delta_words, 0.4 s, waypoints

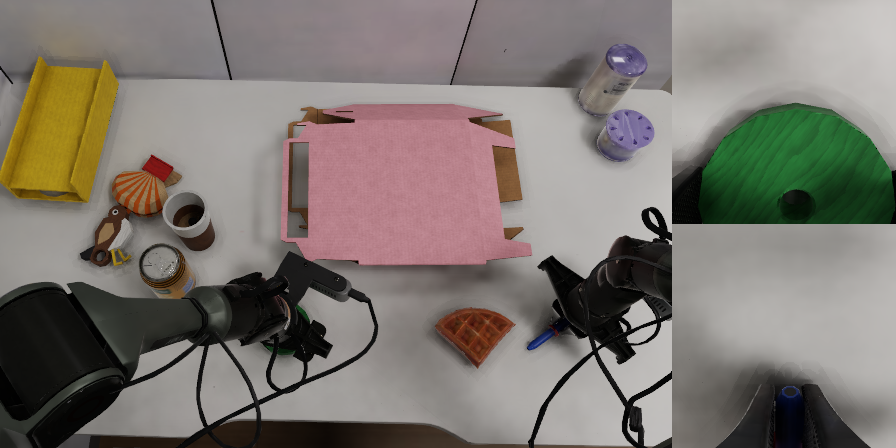R 344 849 217, -4 100 -4, 56 -1 -83, 10. L -67 848 211, 8 98 16, 87 1 -49, 77. Camera 863, 1 91 40, 100 -1 0

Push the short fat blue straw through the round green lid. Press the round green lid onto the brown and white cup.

R left 7 up 40 near 2 tipaway 5 ccw 3 close 10 L left 14 up 39 away 6 tipleft 1 close 10
